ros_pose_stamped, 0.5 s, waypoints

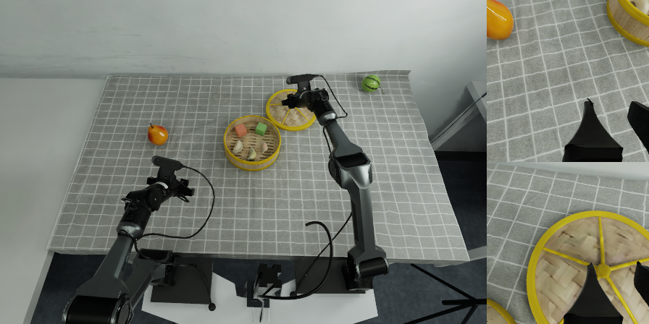R 628 -142 88, 63 16 -76, 24 -97 -1, 40. L 245 258 133, 59 -16 -79, -26 -97 0, 38. Camera -114 32 942, 47 2 -88, 3 -100 -1
right_pose: {position: {x: 0.6280, y: -0.1423, z: 0.0881}, orientation: {x: -0.931, y: -0.113, z: -0.346, w: 0.045}}
right_gripper: {position: 0.0405}
left_pose: {position: {x: 0.2450, y: 0.2576, z: 0.1327}, orientation: {x: 0.938, y: -0.125, z: 0.320, w: 0.041}}
left_gripper: {position: 0.0382}

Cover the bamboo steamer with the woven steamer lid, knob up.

right_pose: {position: {x: 0.6384, y: -0.1414, z: 0.0541}, orientation: {x: -0.931, y: -0.112, z: -0.345, w: 0.044}}
right_gripper: {position: 0.0343}
left_pose: {position: {x: 0.2449, y: 0.2574, z: 0.1326}, orientation: {x: 0.938, y: -0.126, z: 0.319, w: 0.041}}
left_gripper: {position: 0.0386}
